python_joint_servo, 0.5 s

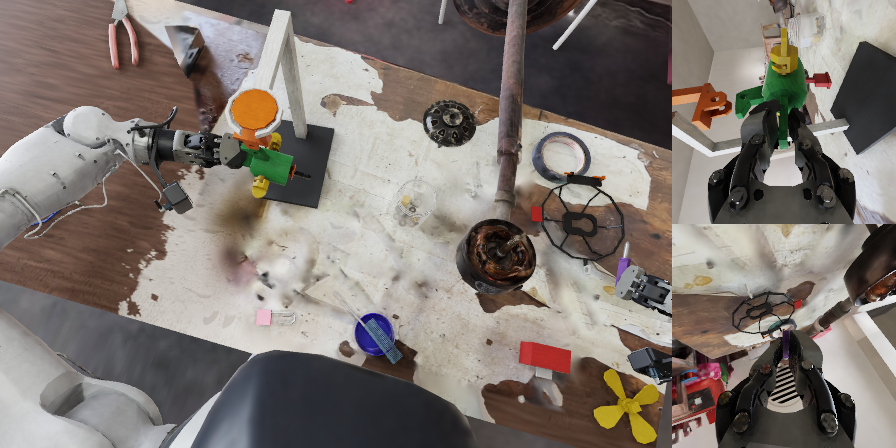R joints -91 55 61 -95 -111 29 -41, 413 -458 175, 41 32 -85, 0 93 35, 6. L joints 150 27 -129 -77 82 28 69, 463 256 191, 19 -97 -18, 0 19 -98, 9. Camera 203 4 833, 27 7 -96, 26 -97 0
right.servo_j([-1.596, 0.959, 1.070, -1.660, -1.945, 0.498, -0.709])
right.gripper.move(0.006)
left.servo_j([2.617, 0.469, -2.252, -1.343, 1.425, 0.497, 1.203])
left.gripper.move(0.009)

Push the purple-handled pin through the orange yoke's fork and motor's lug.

right.servo_j([-1.487, 1.011, 1.108, -1.789, -1.818, 0.445, -0.742])
right.gripper.move(0.000)
left.gripper.move(0.000)
